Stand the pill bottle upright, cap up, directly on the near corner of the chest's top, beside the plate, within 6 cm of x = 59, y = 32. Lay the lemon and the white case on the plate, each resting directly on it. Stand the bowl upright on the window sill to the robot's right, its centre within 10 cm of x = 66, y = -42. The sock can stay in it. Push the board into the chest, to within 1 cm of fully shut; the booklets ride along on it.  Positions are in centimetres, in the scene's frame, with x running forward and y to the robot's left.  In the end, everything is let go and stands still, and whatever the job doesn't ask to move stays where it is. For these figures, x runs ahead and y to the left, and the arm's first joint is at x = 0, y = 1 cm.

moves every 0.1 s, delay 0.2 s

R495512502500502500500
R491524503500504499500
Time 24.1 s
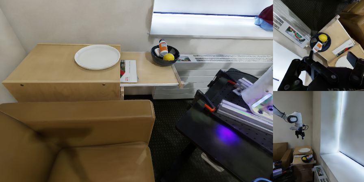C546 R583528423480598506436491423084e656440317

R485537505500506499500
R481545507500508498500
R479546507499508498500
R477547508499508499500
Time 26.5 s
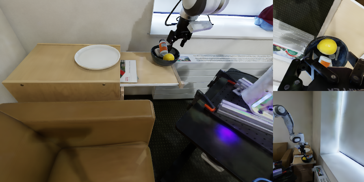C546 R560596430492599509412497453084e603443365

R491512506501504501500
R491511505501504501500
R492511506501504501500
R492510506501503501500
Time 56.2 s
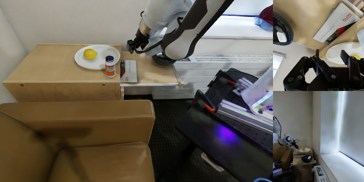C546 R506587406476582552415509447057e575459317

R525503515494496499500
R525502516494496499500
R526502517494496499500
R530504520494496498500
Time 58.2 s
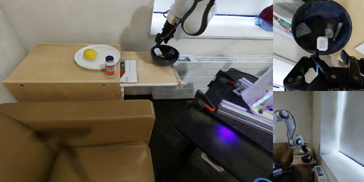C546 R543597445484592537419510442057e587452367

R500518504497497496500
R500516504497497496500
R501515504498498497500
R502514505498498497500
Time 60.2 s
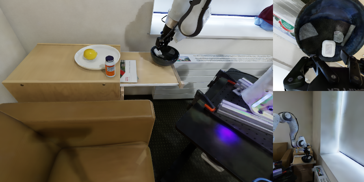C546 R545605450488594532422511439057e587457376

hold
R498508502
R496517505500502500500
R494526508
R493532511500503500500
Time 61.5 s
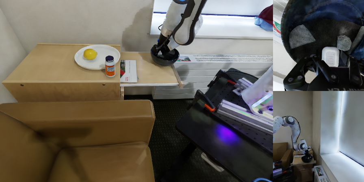C546 R543618453491595531420512441057e580468382

R497500503501501503460
R498500503502500502460
R498500502501500502460
R499500501501499501460
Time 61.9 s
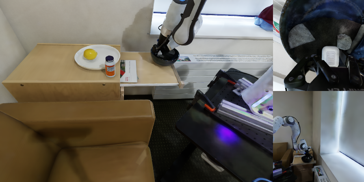C546 R543618454490594531419511442043e580468382

R499499500501499500460
R500499500501498500460
R500498499500499500460
R500498499
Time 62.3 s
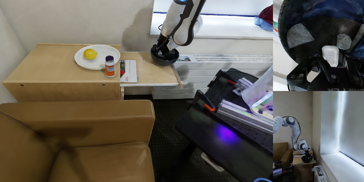C546 R542618454489594532419510442041e580469382

R502483496
R502469493499499499490
R496449487496497497490
R490432480492495496490
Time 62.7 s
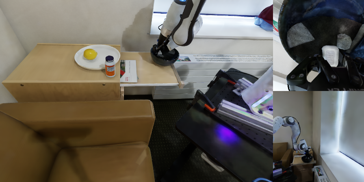C546 R542617454488594532420510441041e582467381

R480438475491495495490
R474449474492495495490
R471466474493496495490
R478482479494498495490
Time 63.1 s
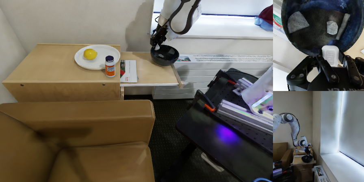C546 R534602451489596527423509437041e587459378

R474491483495498495490
R471495486495498495490
R464496486495498495490
R470497489496498496490
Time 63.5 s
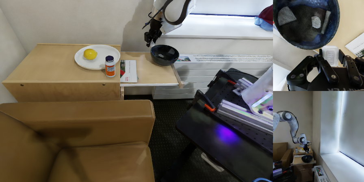C546 R526599445489597522425507434041e589456375

R467499490496498495490
R465500490496498495490
R460499489496498494490
R467499491496498495490
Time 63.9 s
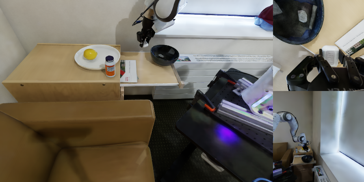C546 R514598440491598518427505432041e586458374

R466499491496498495490
R465499491496498495490
R460499490496498495490
R467499492497498495490
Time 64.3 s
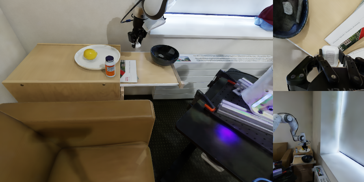C546 R503598436492599514429504430041e582461374

R465499492496498495490
R464499492496498494490
R459498491496498494490
R466498493497498495490
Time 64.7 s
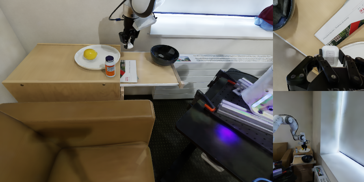C546 R491598432493599510431503427041e577466375

R464499492497498495490
R463500492497498495490
R459500491496498495490
R466500494497499495490
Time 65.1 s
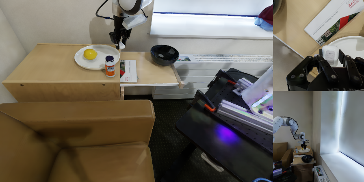C546 R481597429495600507433502426041e573471375

R470509495497498495490
R475516497497498494490
R479520498496497494490
R481520500496498495490
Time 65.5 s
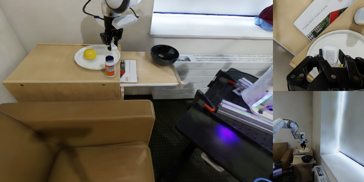C546 R470599425497600503435500424041e567480375

R485515501497498496490
R491512503499499496490
R495508503500500496490
R498506502500500496490
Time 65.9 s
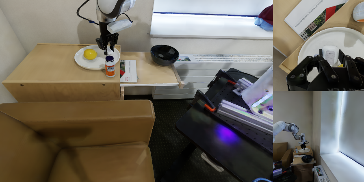C546 R466605424499600499437498422041e564488376

R500505502500500496490
R501504502500500496490
R502504502501500496490
R502505501501500496490
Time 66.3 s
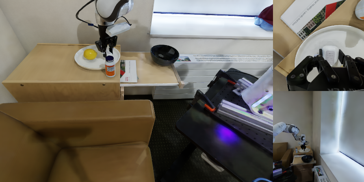C546 R464609424499600498437498422041e563493377

R502502501501500497490
R502499501501500497490
R502496502501500497490
R501495503501500497490
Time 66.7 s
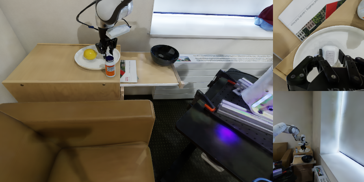C546 R464612424499600498437498422041e562495377

R501494503501500497490
R502495502501500497490
R502496502501500497490
R503497502
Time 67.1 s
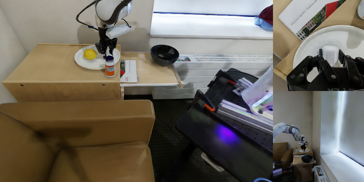C546 R464612424500600498437498422041e562495377

R502499502
R502500502
R502501502
R501501502
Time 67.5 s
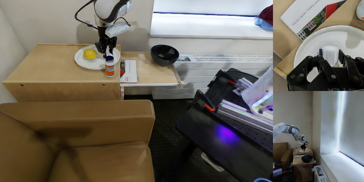C546 R464610424502600498438499422041e562495377

hold
hold
hold
hold
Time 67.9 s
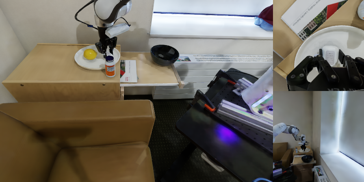C546 R465611424502600498438500422041e561496377

R501504500
R501509500
R501510500
R500509500
R498506501501500501519
R497503502501500501519
R497486502502499501519
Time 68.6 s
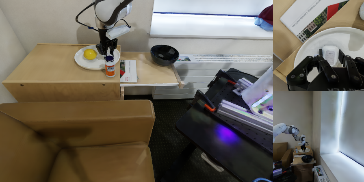C546 R466613424503600498437500422041e561497377

R497470502502497501512
R502449502504492500500
R509431500506487498500
R527439496506485497476
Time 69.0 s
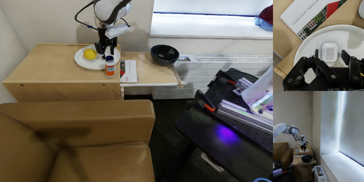C546 R464610425502600499438500422060e561495376

R545454492506485497476
R560472489505486497479
R553487490503489498489
R555495488503489499500
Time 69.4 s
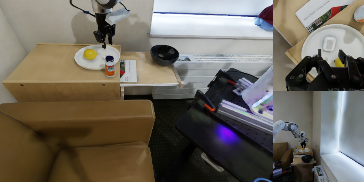C546 R466594426503600506447507415041e564484374

R556498488503489500500
R560499488503488500500
R552497488502490501500
R553495487502490501500
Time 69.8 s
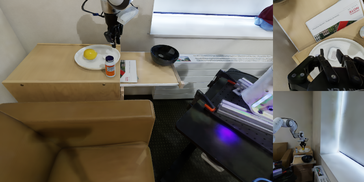C546 R478593425505599510455511412035e570472372

R555494487503489501500
R559495486503488501500
R550495486502489501500
R551495485502489501500
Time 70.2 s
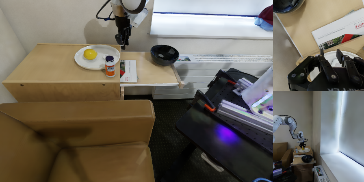C546 R491594425506599514462515409035e575464370

R553495486503489502500
R557496485503488502500
R549496486502489502500
R550495484502489502500
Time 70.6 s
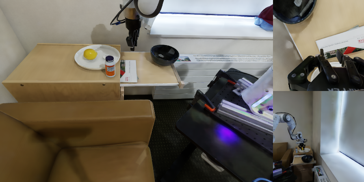C546 R503594424506598518469518407035e580458368

R551494484502488502500
R556495483503488501500
R547495484502490502500
R548495482502490502500
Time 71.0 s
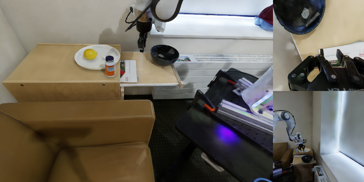C546 R517595423505597522478523405035e586452366

R548495481502489502500
R553496480502488502500
R544495479501491502500
R544497478501491503500
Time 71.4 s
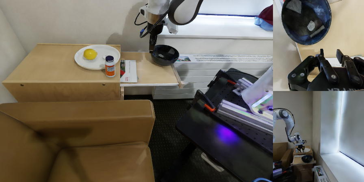C546 R530596423504596526487526404035e591448364

R543498477501491503500
R543500477501491503500
R540500476500493503500
R530504478500493503500
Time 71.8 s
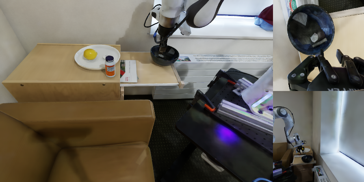C546 R542596423503595530495530405035e595446363

R520507480500493503500
R512510481499493503500
R508512481498494503500
R506513481497495503500
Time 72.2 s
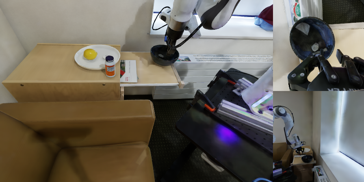C546 R550597423502594533501533406035e596445362

R505514482497495503500
R503514483497495503500
R502513485497495503500
R501513485497496502500
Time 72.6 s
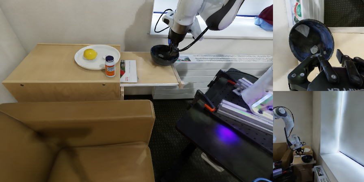C546 R553600423501594535504535406035e594446362

R499510485497497502500
R498508483496497503500
R497506482496498503500
R498505482496498503500
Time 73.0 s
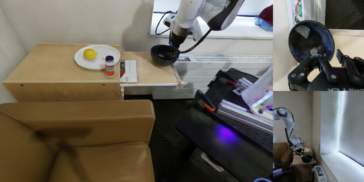C546 R554602424501593536507536407035e591448362

R498505482495498503500
R498505481495498503500
R500504484496499502500
R502503487497500501500
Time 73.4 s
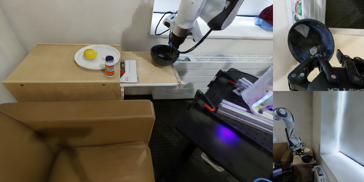C546 R553602423499593536508536407035e590448362

R503501491
R502499495
R501498498
R500498500
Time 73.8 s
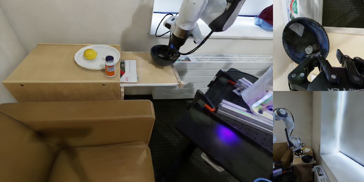C546 R553604420498595533508533406035e590449363

R499497500
R499497500
R499497500
R500498500
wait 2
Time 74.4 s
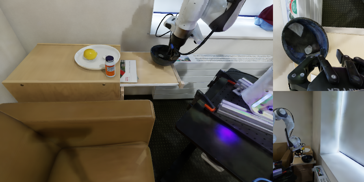C546 R553603420498595533508533406035e590448362

hold
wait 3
R500512506
R499525511
R498535514
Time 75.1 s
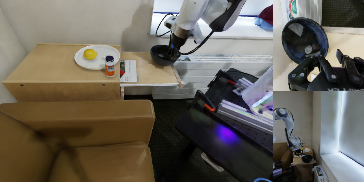C546 R553603419497595532507533406035e589449363

R496542517
R494538515
R493530512
R493522507498498500500
